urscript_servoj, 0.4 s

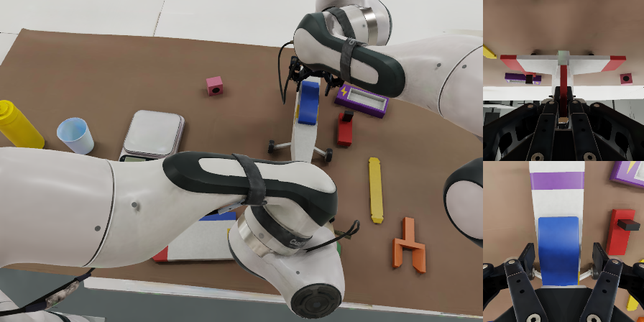R joints 14 27 10 -86 -5 113 31, 639 -136 133, 1 1 -100, -9 -100 -1, 73. L joints -34 7 -42 -125 77 124 61, 347 -110 149, 80 -5 -60, 6 100 0, 9. Camera -4 8 856, 49 3 -87, 9 -100 2
servoj([0.2483, 0.4702, 0.1666, -1.4928, -0.0818, 1.9793, 0.5382]) # right
rq_move(44) # right
servoj([-0.5858, 0.1211, -0.7286, -2.1818, 1.3400, 2.1712, 1.0569]) # left
rq_move(228) # left

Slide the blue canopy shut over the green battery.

servoj([0.2568, 0.4676, 0.1659, -1.5026, -0.0791, 1.9745, 0.5488]) # right
servoj([-0.5861, 0.1117, -0.7286, -2.1845, 1.3402, 2.1611, 1.0618]) # left
rq_move(255) # left
